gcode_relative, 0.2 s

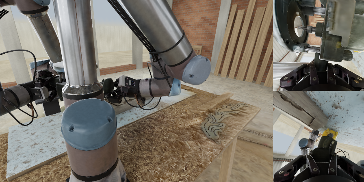R 175 -105 172, -54 83 -17, -74 -56 -38, 61. L 27 74 203, 81 58 0, 5 -6 -100, 39. Camera -92 -663 399, 58 73 -36, 78 -63 -1

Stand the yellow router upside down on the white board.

T1 G91 G1 X0.0 Y0.0 Z0.0 A-0.4 B-0.8 C0.0 S21.0
T2 G91 G1 X-0.2 Y0.2 Z-2.2 A-0.4 B-0.4 C0.0 S0.0
